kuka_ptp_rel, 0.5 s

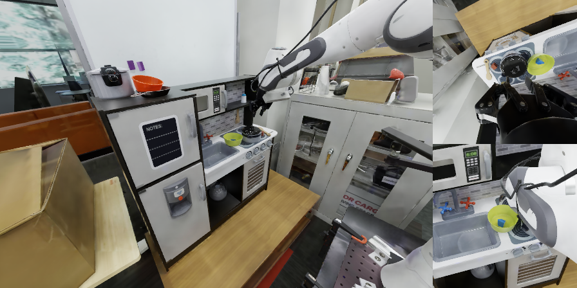R joints -37 29 17 -90 -12 138 5, 714 -296 184, 32 -13 -94, 38 93 0, 48. Camera 204 456 479, 67 -56 -48, -66 -75 -5

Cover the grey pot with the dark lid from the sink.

END
